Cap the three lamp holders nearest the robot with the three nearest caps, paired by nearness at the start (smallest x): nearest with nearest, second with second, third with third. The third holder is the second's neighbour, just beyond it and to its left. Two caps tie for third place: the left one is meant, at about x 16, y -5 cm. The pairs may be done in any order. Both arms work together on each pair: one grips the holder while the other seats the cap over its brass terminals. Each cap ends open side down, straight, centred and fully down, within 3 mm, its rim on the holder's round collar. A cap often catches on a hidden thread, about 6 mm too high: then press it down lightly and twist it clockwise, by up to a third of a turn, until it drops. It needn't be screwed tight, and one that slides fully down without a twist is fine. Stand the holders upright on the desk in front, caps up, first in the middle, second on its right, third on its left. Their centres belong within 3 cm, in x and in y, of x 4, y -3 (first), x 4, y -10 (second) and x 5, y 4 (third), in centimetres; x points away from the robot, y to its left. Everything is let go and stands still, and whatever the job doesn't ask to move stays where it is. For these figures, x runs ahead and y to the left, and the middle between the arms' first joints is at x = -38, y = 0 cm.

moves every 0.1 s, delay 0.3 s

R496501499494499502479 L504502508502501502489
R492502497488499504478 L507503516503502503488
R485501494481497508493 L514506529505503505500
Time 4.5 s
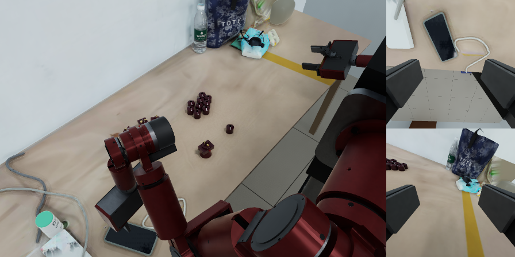C552 R614687481426536557550473582078e720657402 L467689326501600502562498579078e502669295

R480502493474496511500 L518508539507504508500
R477502493470496510500e513501574 L523511545508506508500
R476502492468496509500e507498576 L525512548509506509500
R476502493468496506500 L526511549509506509500
R476502493466498503500 L526511549509507509500e529511506
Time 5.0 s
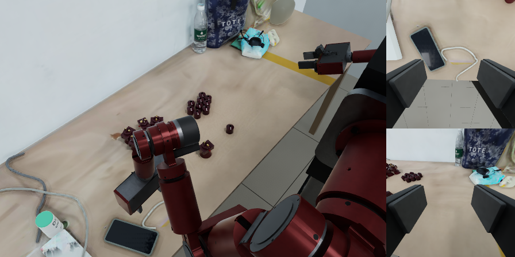C552 R606690478418544537549520585058e725658424 L474693343489598514567497574067e509673297

R475501494467499501500 L525512549509507509500e528510505
R475502494467499499500 L527512548508506509500
R474501495467500495500 L526512546509509509500
R475501496468501492500 L526513546511514508500
R473500496470502490500 L522513537512521505500
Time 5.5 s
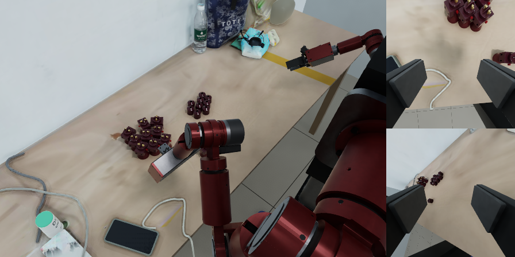C552 R592692472414552500544573553058e719656459 L487698371473590534575498566067e521678297

R472501496470503488500e455501534 L518512528512527504500
R470498493470504486500e449507526 L511510514510529502500
R471500492471505482500 L506509504508530500500e470496468
R464504480475509480500 L501506500508529501500e463489471
R460509470480513479500 L501506499508529500500
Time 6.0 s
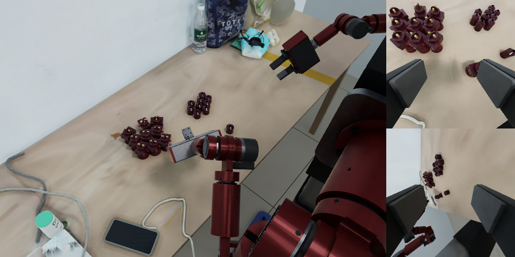C552 R580696468427561469564577499058e698656481 L499704391489576564596493525067e518680288

R461513460485515479500 L500506498508530500500
R462515454489516479500 L497506497507529501500
R462517452491516479500e436515476 L497506498507529501500
R462516452492517480500e434512468 L498503501508530500500
R464514452492518482500 L499501502508526500500
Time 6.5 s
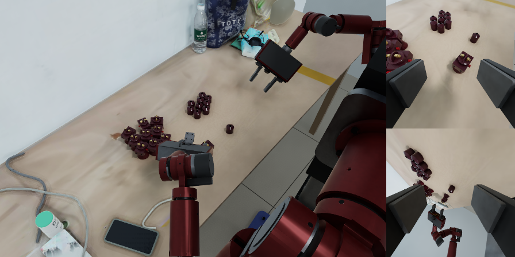C552 R561703452445574461581537455058e666662481 L504707391532564570593492465067e499671279

R467514456494517483500 L500499504507522499500
R476509468496511488500 L501500504505515499500
R484504478498507493500 L500498505504509500500
R492502491499504496500 L500499502501505500500
R498500496 L500498502
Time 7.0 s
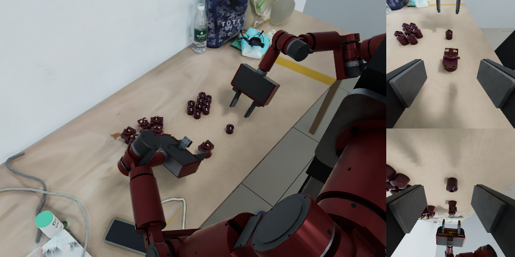C552 R544712431461585466569503428058e638665469 L504709391562555556567499426067e488660290

hold
hold
hold
R499509498500502500485 L502508503500500500482
R497518496500505500485 L505517505500501500482
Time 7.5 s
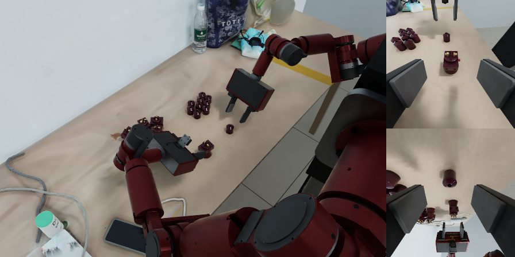C552 R542712429462586466567500425058e633664465 L505708392565555553564499423067e489658295

R496523494500505500495 L509522508500501500494
R496524493500505500500 L510524510
R496519494500503499500 L511517509
R496514494 L510510508
R496510496 L509507507
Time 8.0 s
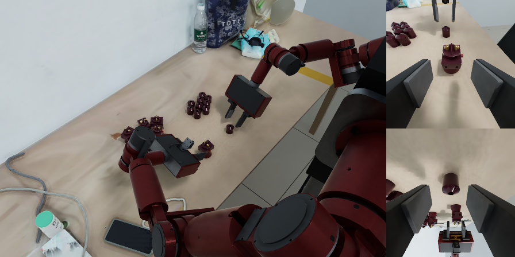C552 R540721427459586470561501420045e634666462 L507718394565555553563500423050e492659300

R497509496 L508505506
R498505498 L504503503
hold
hold
hold
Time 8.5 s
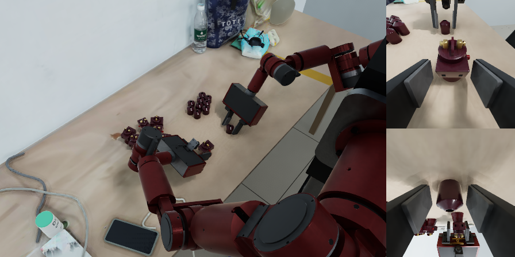C552 R538727425460587470560500420045e632667458 L511722398565555553563499423050e495659304

R500500499500500500472 L500500500501501500470
R500500499500500500472 L500500500501501500470
R500500500500500500489 L500499501500500500487
R500500500500500500489 L500500500500500500488
R500500500500500500489 L500500500500500500488
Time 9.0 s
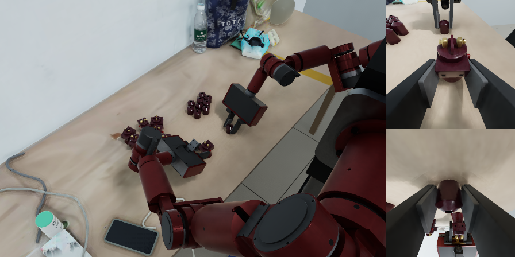C552 R538727425460586470560500420028e632667458 L511722398565554553563500422033e495659305

L500500500500500500488
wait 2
R503490502500498500490 L500488500
R506479504500496500490 L500477500
R508465508500493500490 L511474506500502501490
R510455511500490500490 L522472514500504501490
R511448514500488501490 L532480522500506500490
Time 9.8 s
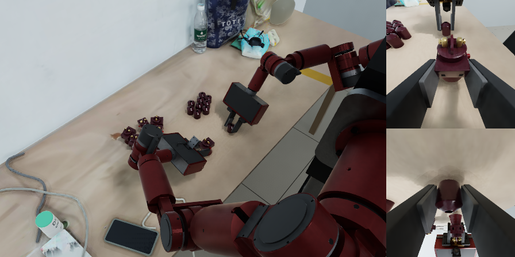C552 R539722425461587468563500422028e632665461 L512716398565554553563500422033e495659305

R511445514500487502490e493484517 L538488527500507500490
R508446508501485501490e486482511 L541489528501507500490
R505448500500483501490 L541490528501507500490
R495467485500481501490 L533491522500505499490
R486488471500480501490 L523493516500503499490
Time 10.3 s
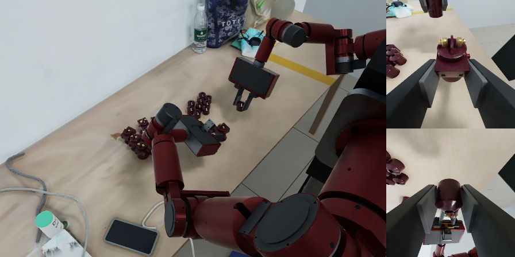C552 R546696430471587460580499440028e628658468 L528707409570555545554500416033e498656312

R487499472500485501490e475493474 L511497508
R490504477500490500490e482499474 L503498502
R495508482499494499490
R497509490
R499505496
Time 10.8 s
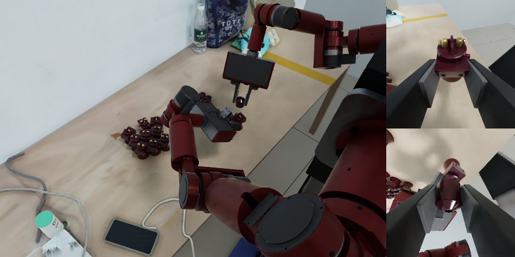C552 R542689419483587453594500467028e617650464 L539705416573554542550500413033e503652322

hold
hold
hold
R501504500500499501490
R502507499
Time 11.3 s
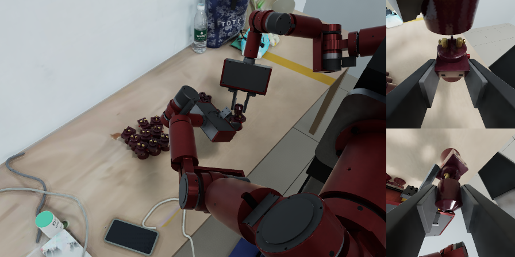C552 R541691417485586452595500468028e615650461 L538705416573554542550500413033e503652322

R502508500
R501507500
R501506500e503508493
R500506500e502508492
R500506498
R500505500
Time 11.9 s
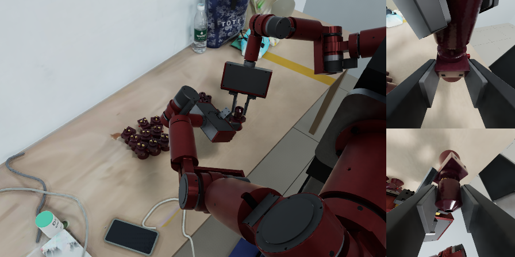C552 R542694417484587452595501469028e616652460 L538705416573555542550500413033e503652322

R500503500
hold
hold
hold
hold
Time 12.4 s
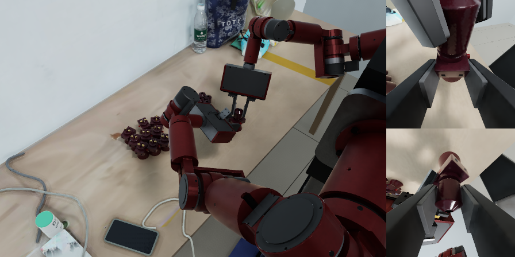C552 R541696416484586452595500469028e618655458 L538706415573555541550499413033e503654320

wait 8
R501501501500507500490 L501500500500496500490
R501501501500514500490 L501500499500491500490
R501502500499517500490 L501502497500487500490
R501502499499519500490 L502503496499486500490
R502502499500517500490 L503503495499488500490
R501502499500515500490 L502503496499489500490
R501502499499508499490e505508491 L501502497500494500490
R502501499e501504494 L501502498e506506497
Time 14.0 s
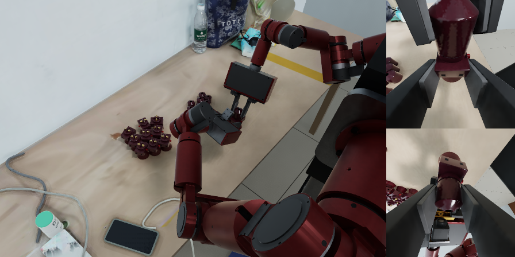C552 R541696417469586460580501440028e623661457 L538705415561555557568500427033e503663309

Le506503501
hold
hold
hold
R500501500500500500514
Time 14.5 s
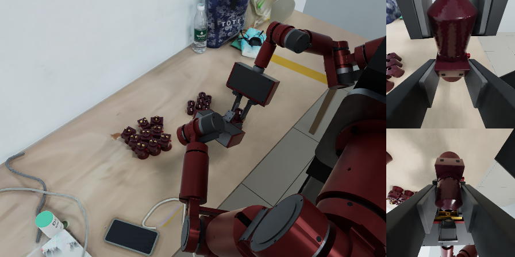C552 R542696417467586461576500435028e625663455 L539705415558555560572500431033e504667305

R500501500500500500508
L499502499
L499502499
hold
hold
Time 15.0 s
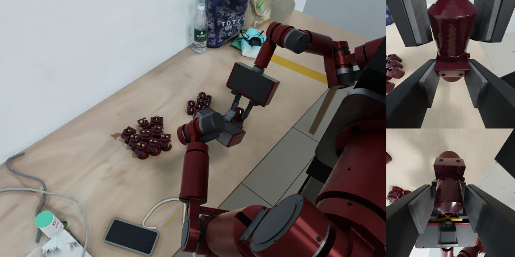C552 R542696417467586461576500435036e625663455 L539705415558555560572500431033e505667305

hold
R503491504
R507482508
R507481520500508501500
R508485530500516501500
R507499536500524500500 L496502501500495500490
R504509540500530499500 L492504502500489500490e516516488
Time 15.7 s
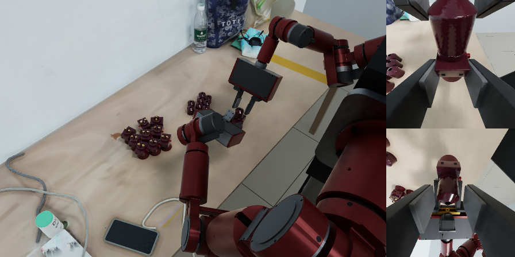C552 R544691421465586463573500431036e627664457 L539705415558555560572500431033e506669304

R505513540500531499500 L489507502500481499490e528525480
R504513539500531500500e518516487 L487508505501474499490
R505514539499530500500e515515484 L486511503501472500490
R505513538499530500500 L487511503501472499490
R505512536499530499500 L491519503501477499490
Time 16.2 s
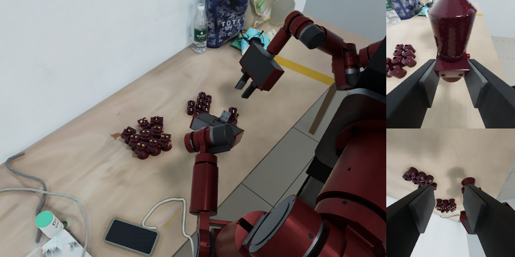C552 R547693444451586488526501403036e636670458 L532708417537555575589501455033e516675298

R504512535500528499500 L496525503501482498490
R502509525500520500500 L499525501500491498490
R502505515499513500500 L503523500
R501502507499506500500 L500516499
Re499501494 L500509499
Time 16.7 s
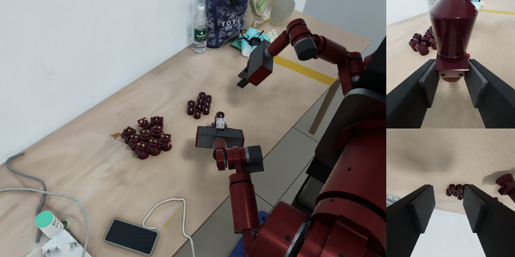C552 R549700462451586513474501403036e640674452 L526718419507553584600501492033e539683294

Re499501495 L500504500
hold
hold
hold
hold
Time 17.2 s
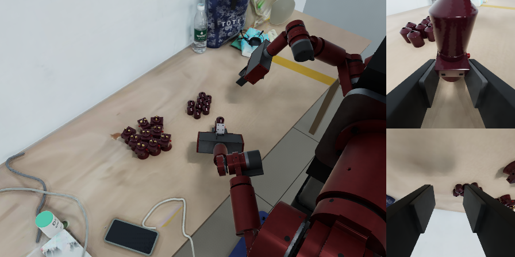C552 R549700464452586515469500405036e640674451 L526722419507553584600501492033e540683293

hold
L500500500500500500514
L500500500500500500510
hold
hold
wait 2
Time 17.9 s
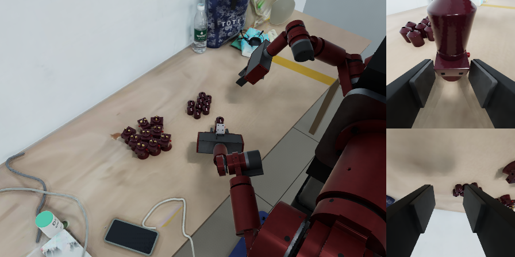C552 R549700464452586515469500405036e640674451 L526722419507553584600501492043e540683293

L499492495
L499483491
L499470489497500500500
L499460487493499500500
L480464489492500500500
L462471490492502500500
L448483491493503502500
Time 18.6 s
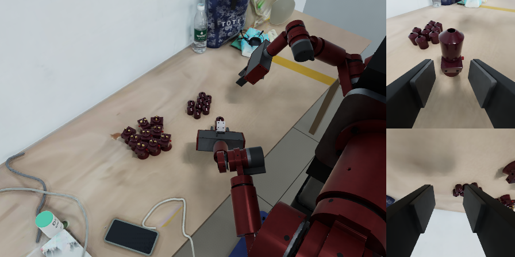C552 R549700464452586515469500405036e640674451 L526711413506559580600500492043e537683293

L443494492494503503500
L441497491494503503500
L442497491494503502500
L444497491494502501500
L448498492494502501500
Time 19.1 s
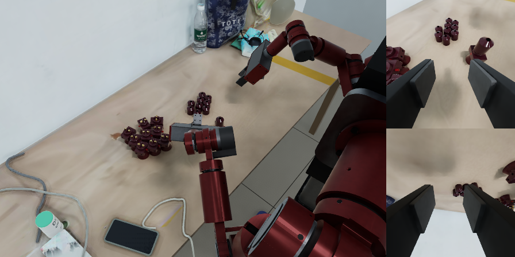C552 R549700464452586515469500405036e640674451 L501705408511570570599499486043e518676298

L462498494496502502500
L474497496498501502500
L488499498
L496499500
hold
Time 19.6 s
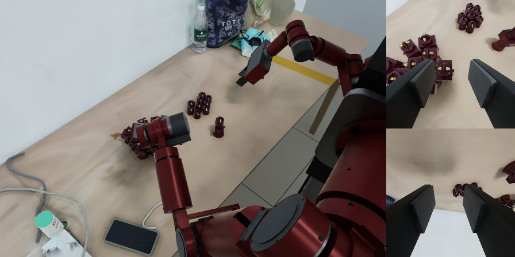C552 R549700464452586515469500405036e639674450 L479704404512576563598500481043e502667301

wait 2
R492503496500504500500 L500507507497500500495
R484506491500507500500 L500514514494501501495
R474509483500511500500 L501515515494501501500
R467511479500515500500 L501515512496501501500
R464511476500515500500 L501512507
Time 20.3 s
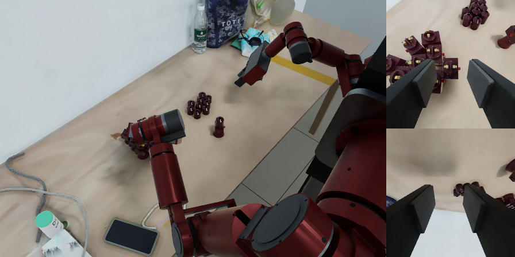C552 R546702463453586518463500407036e636673447 L478708407512580559598500481040e500664304

R463511475500515500500 L501509503
R464510476500514500500e464474470 L501509501
R464509476500514500500 L501509500
R473506482500510500500 L500505500
R481501488501506500500
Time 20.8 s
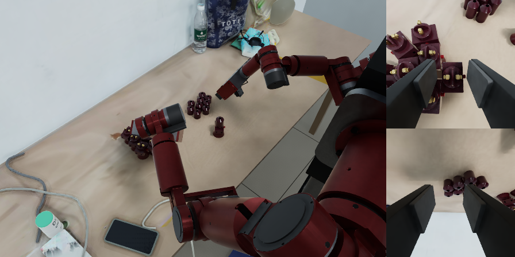C552 R527709452461586531437500423036e621664436 L478714410511582557598500480039e500661309

R491501494501504500500
R497498497
hold
hold
hold
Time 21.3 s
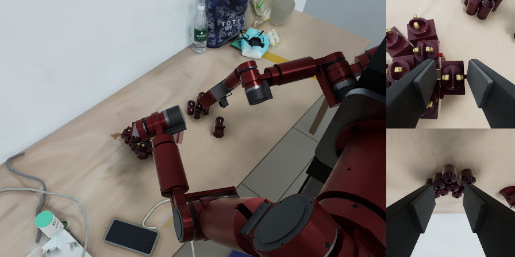C552 R519711447465586536428500431036e610654427 L478716410511582556598500480039e501661309

L500500500500500500480
L500500500500500500480
L500500500500500500491
L500500500500500500491
L500500500500500500491
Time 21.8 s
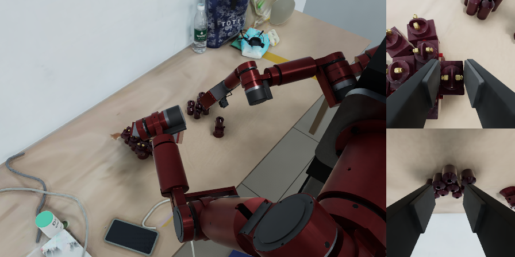C552 R519711447465586536428500431036e610654427 L478716410511582556598500480029e501661309

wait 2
L507498499
L515496497
L521499496
L524501495
L518504496
L509506498
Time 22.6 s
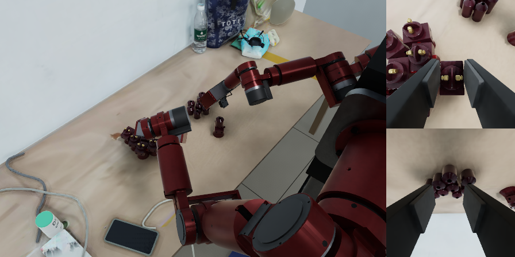C552 R519711446465586537428500431036e610654427 L483714409511582557598500480029e503664308

L504503499
hold
hold
hold
R500510501499497499500 L500501500499500500522
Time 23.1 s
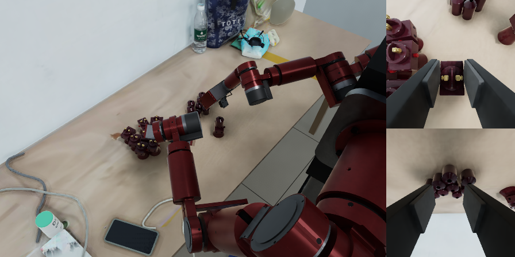C552 R519711446465586537428500431036e610654427 L488716408511582557598500480029e506667306

R499520501498495498500 L500501500499500500522
R500525502498496498500 L499501494507500499509
R501525502499496498500 L498503488514500497500
R501522502 L497512482518499496500
R499519502 L496515482521499496500
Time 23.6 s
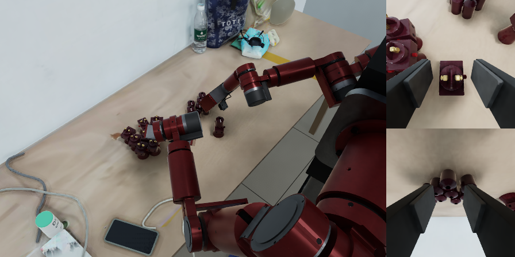C552 R518718447464588533431499427036e610654427 L488715408512579561598501480051e507669302

R497511503 L498518487514500496500
R496504504 L499518496509500497500
R500500500 L500500500500500500500
R500500500 L500500500500500500500
R507505499 L500502503504500500500
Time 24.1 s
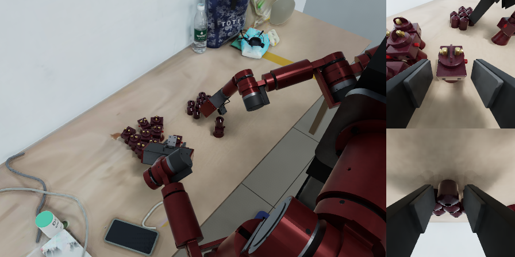C552 R516725448463588531434499425036e610653426 L487721403517554582598500480051e510677287

R504499497 L500504499
Re503505502
hold
hold
hold
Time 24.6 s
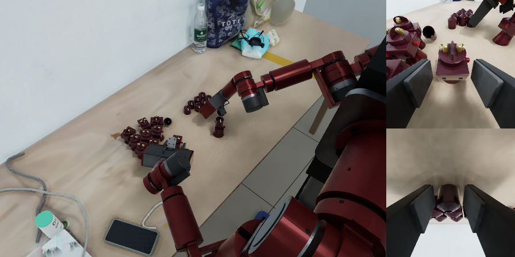C552 R518726447465588531433500426036e609652425 L487721403516555582598500481051e510677286

hold
R499501501 L500502499
R498502502 L500502499
R498501502 L500502499
R498501502e499498501 L499503499
R498501501 L499502499
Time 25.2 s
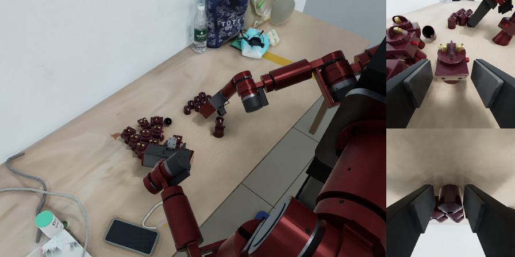C552 R517726448465588532433500426036e608651425 L487721403516555582598500480051e510677286

Re502502502
Re503504503
Re503505504
Re503505504
R500500500500500501481e503505503 L500500500500500499470
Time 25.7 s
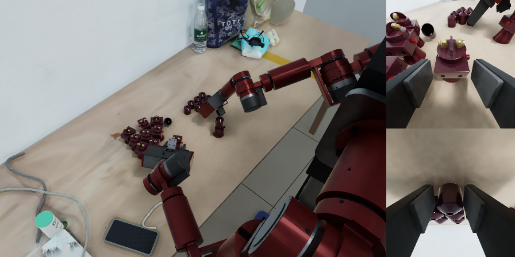C552 R517727449465588532433500426036e607650425 L487722402516555582598500480051e510677286

R500500500500500501481e503505503 L500500500500500499470
R501501501500500500490 L500500500500500500486
R501500500500500500490 L500500500500500500488
R500500500500500500490 L500500500500500500488
L500500500500500500488
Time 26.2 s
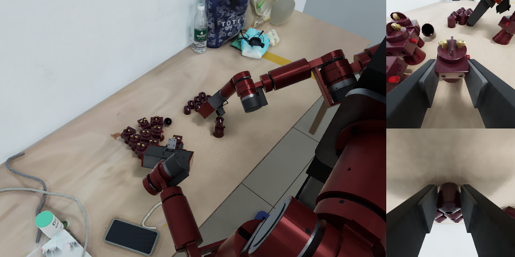C552 R516726448464588532433499426028e608650425 L487722402517555582598500480033e510677286

hold
R500500500
hold
hold
hold
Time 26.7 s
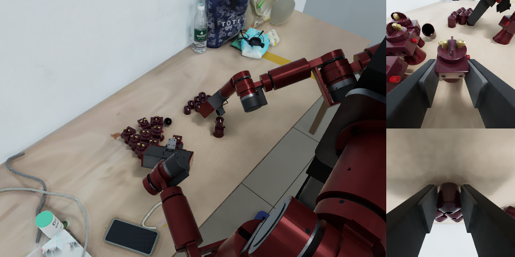C552 R517726449465588532433500426028e607650425 L487722402517555582598500480033e510677286

hold
hold
R501496499 L502494500
R502492498 L503487499
R503485498 L511480500500503500490
R504477498500499500490 L519477501500505500490
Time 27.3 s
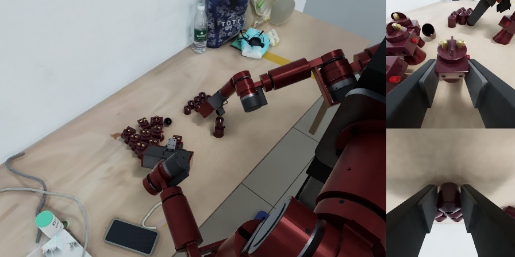C552 R517725448464588532433500426028e608651426 L487721402516555582598500481033e510677286

R507464504500488500490 L528476501500509500490
R509453508500477500490 L535477502500512500490
R515458508499473501490 L535476503501512500490
R517462503499470501490e518513535 L536476503501513500490
R520475497500469501490e517511529 L536479504500514501490
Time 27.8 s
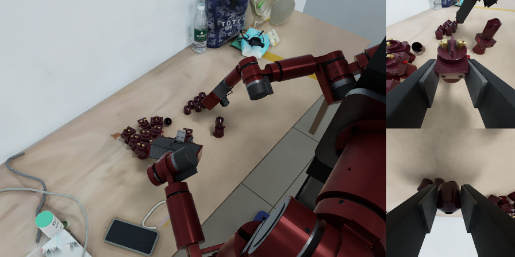C552 R520709448460588525449501414028e614658435 L500709402527555579595499468033e509676286

R521484492500468501490 L536481506500514501490
R523489489500469500490 L536488510501517500490
R522488488500469500490 L536495514501520500490
R522489488500469500490 L530502517500519500490
R522488489500469501490 L528507520500519500490e501478545
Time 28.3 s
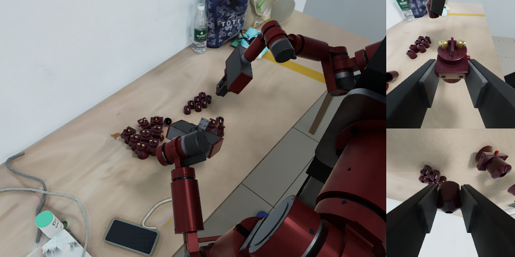C552 R531695444453588496509500400028e623664449 L520700405549555568581500442033e506672294

R522488489500469501490e500497510 L525508519501518500490e505475547
R522487488500468500490e496494507 L525506519501517499490
R517488482500468500490 L517504514500512500490
R512489480500469500490 L511500511500507500490
R500493473500474500490 L505501505500504500490
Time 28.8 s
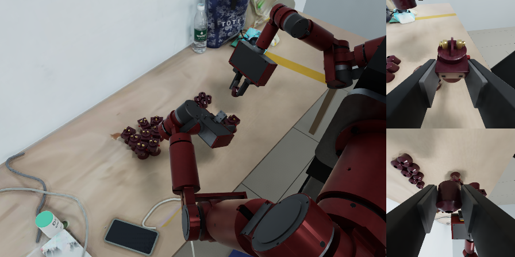C552 R544689436465588468567500425028e624662456 L536705413570555546555500417033e505661313

R488497467500479501490 L502498502
R488502471500484500490
R490505476500489500490
R494507484500494500490e492498484
R497509491e497502486
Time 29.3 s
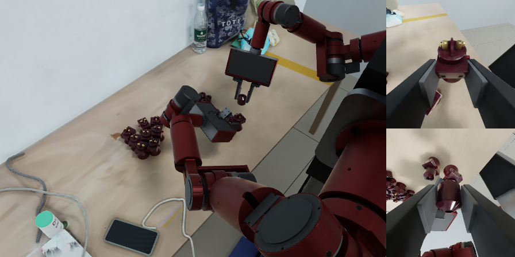C552 R543687422483588456593500463028e617656455 L538705416573555541550500413033e506654323

R499505494
hold
hold
hold
R500503499499499501490
